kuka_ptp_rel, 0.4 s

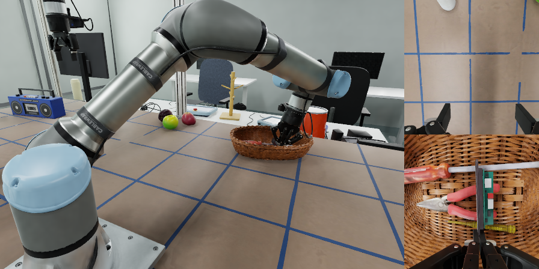R joints 56 -40 59 -97 -81 -56, 703 -648 40, -9 23 -97, 34 -91 -24, 3. L joints -92 -88 -89 -92 89 -2, 479 221 356, 2 -3 -100, 0 -100 3, 87. Camera -184 -728 420, 84 40 -36, 43 -90 1

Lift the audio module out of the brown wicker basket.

R: PTP_REL {A1 0.00, A2 -2.32, A3 -4.70, A4 6.99, A5 0.00, A6 0.00}
R: GRIP(0.0)
L: GRIP(87.8)
